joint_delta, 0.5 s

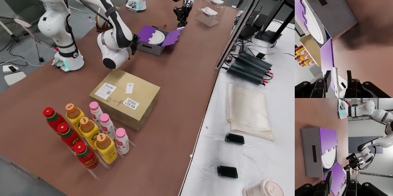R joints 21 9 -28 -140 77 91 121, 422 -313 231, -9 97 -20, -1 20 98, 30. L joints -6 29 -15 -115 -86 131 -99, 569 161 139, 7 -88 -47, 51 44 -74, 30. Camera 846 -1122 841, -22 55 -80, 90 44 6

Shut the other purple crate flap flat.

R500500500500500500500501 L482517489524489523491501
